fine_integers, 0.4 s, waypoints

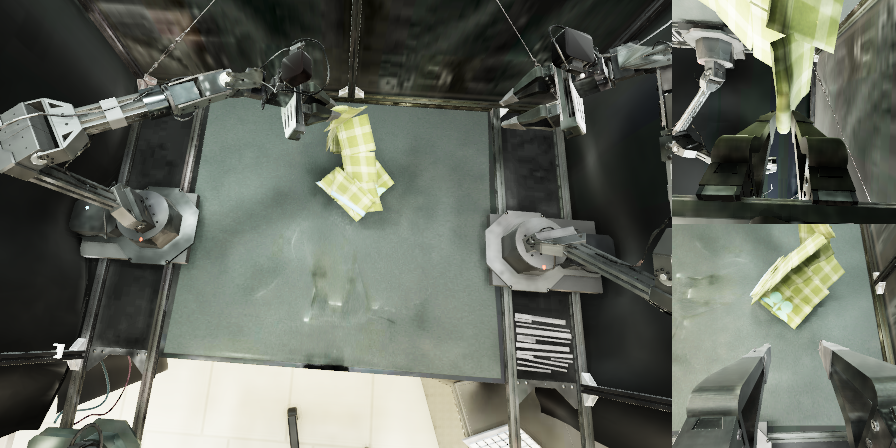R 154 -277 392, 0 74 -68, 100 0 0, 35. L 201 29 292, 11 -91 -41, 99 14 -3, 11. Camera -240 0 968, 28 1 -96, 7 -100 1
15426,-27740,39182,-17345,-17274,-7579,3548,20077,2928,29218,13797,16118,-9279,1112

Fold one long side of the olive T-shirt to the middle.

15437,-27741,39199,-17342,-17276,-7573,3644,22731,1675,39396,13362,14243,-10684,0
